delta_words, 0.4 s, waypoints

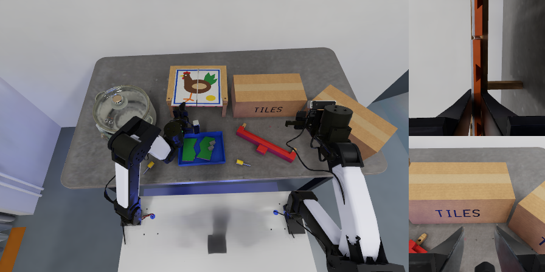R 324 602 406, 2 53 85, 100 0 -2, 29. L -105 737 549, 14 1 99, 1 100 -1, 8. Camera 862, -2 88 47, 100 2 0

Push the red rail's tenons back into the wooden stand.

R left 28 down 69 near 10 tipnear 12 cw 18 tipleft 11 open 20 L down 1 near 9 tipaway 0 open 18
